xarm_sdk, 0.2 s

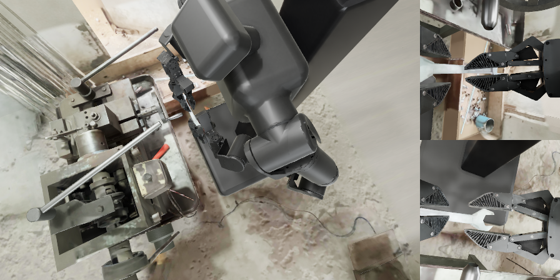R 129 -139 132, -11 50 -86, 97 24 1, 14. L 121 -82 127, 12 -77 -62, -99 -13 -3, 39. Camera 196 272 1164, -9 -22 -97, -92 38 0
right.set_servo_cartesian([129.5, -138.8, 131.7, 179.2, -30.5, 104.1])
right.set_gripper_position(114)
left.set_servo_cartesian([121.3, -82.5, 127.0, -177.2, -51.5, -84.9])
left.set_gripper_position(304)

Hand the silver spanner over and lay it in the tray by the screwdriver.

right.set_servo_cartesian([129.5, -138.8, 131.6, 179.1, -30.5, 104.1])
right.set_gripper_position(0)
left.set_servo_cartesian([123.4, -94.8, 117.5, -177.0, -51.6, -85.0])
left.set_gripper_position(303)
